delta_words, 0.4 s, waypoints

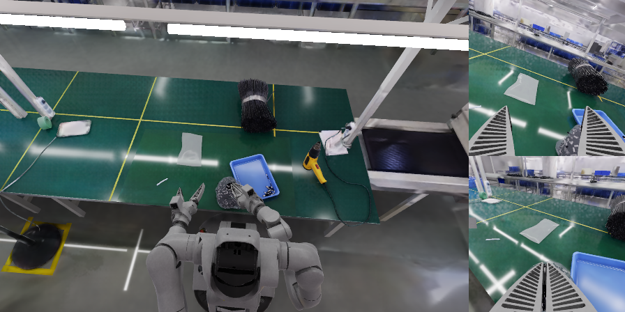R 9 1174 576, -50 48 73, 83 0 56, 2. L -204 1144 551, 8 36 93, 94 -33 4, 119. Camera 1374, 1 84 55, 100 -1 0

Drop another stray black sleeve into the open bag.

R left 1 up 1 away 5 tipaway 0 close 2
